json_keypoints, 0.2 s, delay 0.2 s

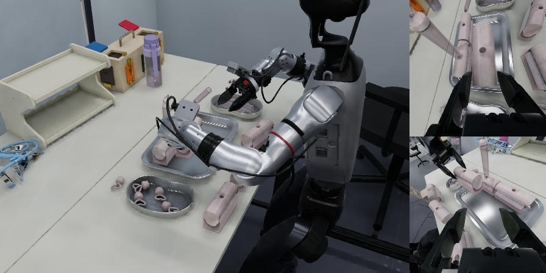R 271 -45 119, 48 76 -44, 77 -60 -21, 61. L 313 141 107, 19 -70 -69, -98 -9 -18, 46. Camera -73 907 735, 32 -75 -58, -92 -40 0
{"right": {"points": [213.2, -136.5, 171.3, 239.6, -20.9, 126.9, 301.7, -69.6, 110.3]}, "left": {"points": [289.4, 224.7, 189.7, 280.2, 137.8, 101.1, 344.9, 143.9, 113.0]}}

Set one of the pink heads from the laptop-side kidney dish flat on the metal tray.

{"right": {"points": [159.9, -131.2, 193.5, 144.8, -52.5, 95.2, 220.5, -82.8, 93.2]}, "left": {"points": [307.1, 211.4, 161.9, 299.8, 127.0, 73.1, 350.4, 129.0, 82.0]}}
